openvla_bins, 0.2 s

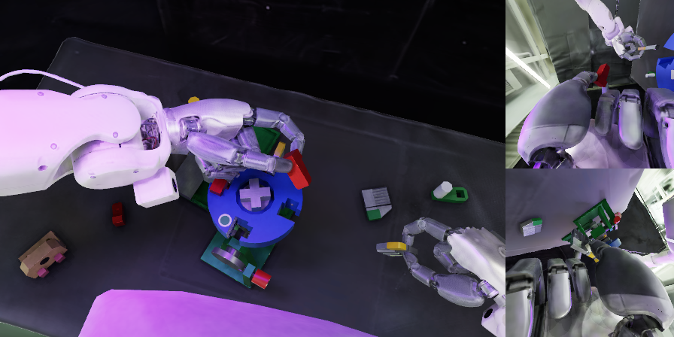R 236 125 662, -71 6 70, -22 93 -30, 6, tips -39 -86 193, -36 -98 193, -21 -75 99, -2 -79 92, 15 -87 82. L 46 -11 521, 84 53 -11, 39 -44 81, 20, tips -44 82 195, -43 112 197, -20 75 102, 0 77 96, 19 83 84. Camera 796, 0 -40 -92

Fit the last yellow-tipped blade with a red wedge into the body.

120 127 125 129 118 136 0 128 128 128 128 128 128 128 128 128 128 128 128 128 128 128 128 130 130 141 123 134 0 128 128 128 128 128 128 128 128 128 128 128 128 128 128 128
